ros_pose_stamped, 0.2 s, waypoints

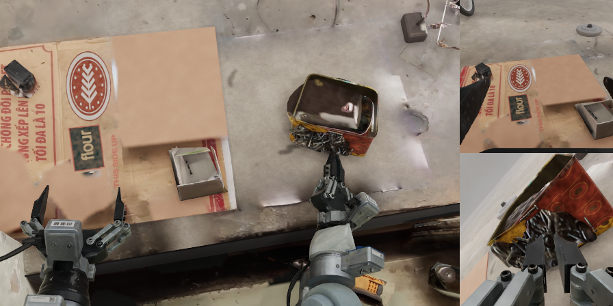R 485 -195 65, 95 -25 -19, -31 -70 -65, 12. L 418 223 263, 95 -13 -28, -15 -99 -4, 101. Camera 108 53 1078, 38 -5 -92, -14 -99 0
right_pose: {position: {x: 0.4851, y: -0.1947, z: 0.0649}, orientation: {x: -0.681, y: 0.361, z: -0.620, w: 0.147}}
right_gripper: {position: 0.0116}
left_pose: {position: {x: 0.4177, y: 0.2231, z: 0.2629}, orientation: {x: 0.795, y: -0.071, z: 0.601, w: 0.028}}
left_gripper: {position: 0.1014}

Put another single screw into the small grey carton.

right_pose: {position: {x: 0.4844, y: -0.1949, z: 0.0627}, orientation: {x: -0.683, y: 0.360, z: -0.619, w: 0.146}}
right_gripper: {position: 0.0120}
